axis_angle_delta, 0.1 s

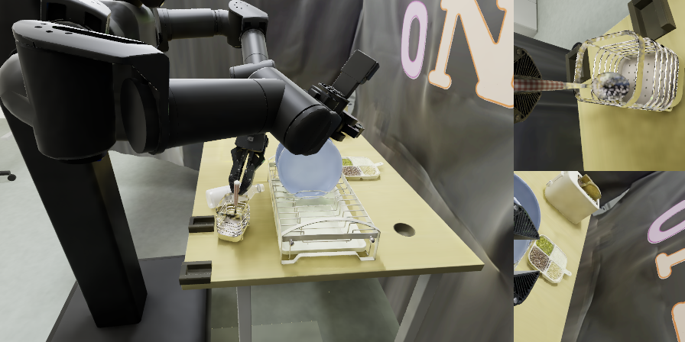R 545 -174 350, 57 74 -36, 63 -68 -38, 32. L 272 -161 172, -32 -59 -74, 93 -34 -13, 13. Camera 269 -828 614, 7 86 -50, 100 -8 0

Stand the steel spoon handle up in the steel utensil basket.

right position: 0.0 0.0 0.0; gripper: 3.2
left position: 0.0 0.1 -0.6; rotation: 0.10 0.69 0.72 0.3; gripper: 0.0
